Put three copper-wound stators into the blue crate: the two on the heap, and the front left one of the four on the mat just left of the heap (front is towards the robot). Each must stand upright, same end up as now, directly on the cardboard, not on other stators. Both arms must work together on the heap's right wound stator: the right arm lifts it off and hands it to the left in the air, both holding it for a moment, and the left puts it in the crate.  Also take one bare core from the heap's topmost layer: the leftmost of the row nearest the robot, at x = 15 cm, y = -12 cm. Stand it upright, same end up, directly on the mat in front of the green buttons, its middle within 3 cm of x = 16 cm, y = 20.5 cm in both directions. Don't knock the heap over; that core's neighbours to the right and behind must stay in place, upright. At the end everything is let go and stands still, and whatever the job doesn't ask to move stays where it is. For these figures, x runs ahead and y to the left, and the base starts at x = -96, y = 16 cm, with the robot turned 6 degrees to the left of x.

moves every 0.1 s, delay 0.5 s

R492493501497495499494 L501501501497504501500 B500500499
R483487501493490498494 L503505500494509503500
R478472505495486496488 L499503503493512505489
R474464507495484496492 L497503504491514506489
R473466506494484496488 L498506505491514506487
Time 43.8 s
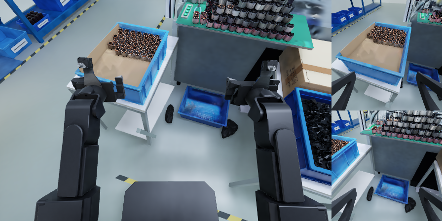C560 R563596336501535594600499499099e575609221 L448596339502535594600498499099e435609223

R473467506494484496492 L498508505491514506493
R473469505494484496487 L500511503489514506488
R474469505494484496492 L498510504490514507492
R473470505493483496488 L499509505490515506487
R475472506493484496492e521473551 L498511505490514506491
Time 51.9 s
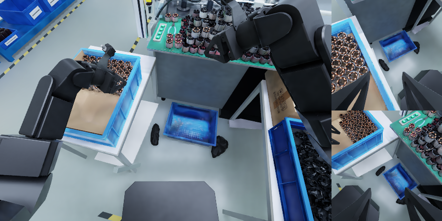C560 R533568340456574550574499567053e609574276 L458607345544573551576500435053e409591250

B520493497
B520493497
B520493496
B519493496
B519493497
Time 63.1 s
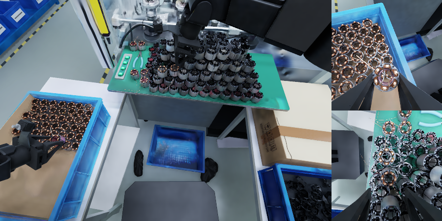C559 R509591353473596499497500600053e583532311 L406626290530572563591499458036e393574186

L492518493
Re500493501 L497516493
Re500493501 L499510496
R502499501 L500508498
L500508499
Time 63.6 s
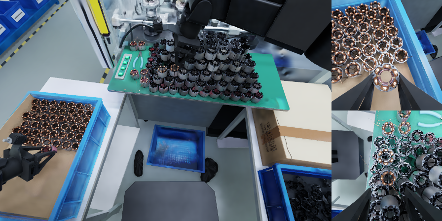C559 R509591353473596499497500600053e583531311 L398632285527573563592500460036e393572183

L501509499
L500509498
L500509498
L500508499
L501505499
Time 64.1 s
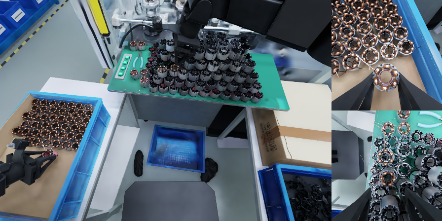C559 R509590353473596499497500600053e583529311 L395639282526574563592501461036e393573184

L501502499
hold
L501501498
hold
hold
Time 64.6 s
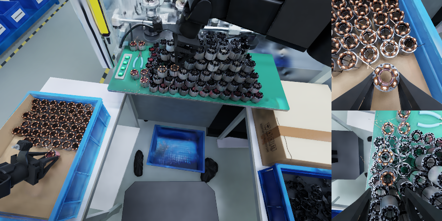C559 R509591353473596499497500600053e583529311 L395642283526574563592501461036e394574185

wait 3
R499502500501500495500 L500507496
R499504500501499491500 L499515493500499500490
R493505499501497487500 L499519492
R486505499501497485500 L500518495
R483506499501497484500 L499509500
R487507500501497484500e457480508 L499502503
R490508502501498486500e458478506 L499500503500500500518
R495507506503497484500 L499500503500500500518
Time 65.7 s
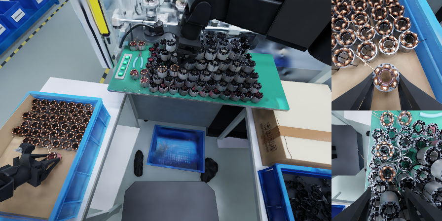C559 R512592354482598500498500600053e581528312 L395646281526573563592501461036e395575185

R493510503501499490500 L499500503500500500517
R492513500500499495500
R495511499500499497500e480493500
R496508499e481488500
R497505500501498496500
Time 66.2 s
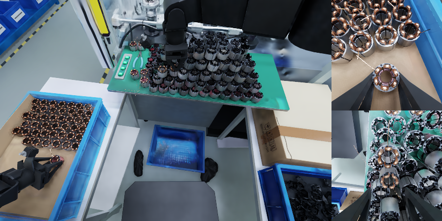C559 R508596353509600501494499600053e565522315 L395649280526574562592500462042e395576185

R493500503
R492505501
R493508499
R493506499e488498500
R493503499e489496500
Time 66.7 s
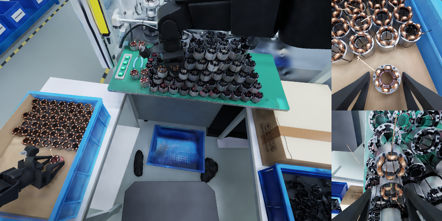C559 R508602353518598500493501600053e557520315 L395650280526574563592500462052e395576185

R494502498
R492497501
R493497501
R493498501
R494498500
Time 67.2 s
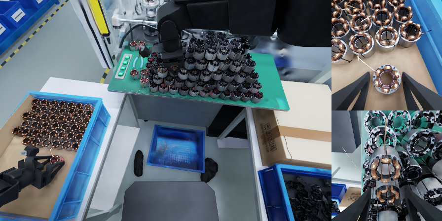C559 R508603354517599501493500600053e555519315 L395650280526574563592500462052e395576185

R497499500
R499499500500500500460
R499499500500500500460
R499499501500500500462
R499500500500500500465
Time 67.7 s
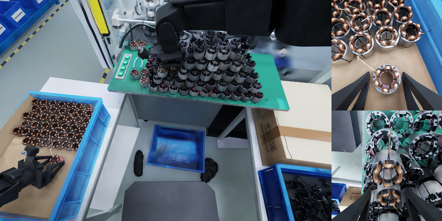C559 R507604353518598501493500600053e554519315 L395650280526574563592500462052e395576185

R499500500500500500465
R500500499500500500465
hold
hold
hold
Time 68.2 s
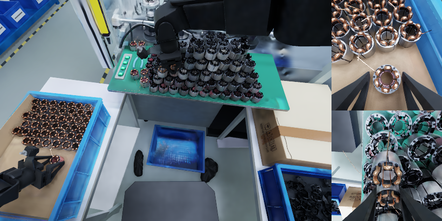C559 R506603353518598501493500600036e553519315 L395650280526574563592500462052e395576185

hold
R499488500 L498485496
R499476500 L497470493
R497465502501500501490 L496450491503501502500
R496462502501501502490 L499439492504502504500
R494473500500507505490e504477498 L512448503509502506500
R494484499499512508490e506482498 L523460514514503507500
R502492499499508503490 L524475512512502503500
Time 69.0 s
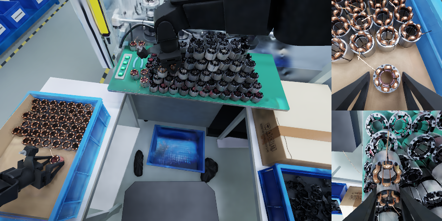C559 R506602353519598501493500600035e553518315 L395648279526574562593498463052e395575184

R500498497498510505490 L526482512512501502500
R495500497498515508490 L525484517514501505500
R494501495497515509490 L534481522516501504500
R490502493496515511490 L537482522516502503500
R489502492497515511490 L538482521516503503500
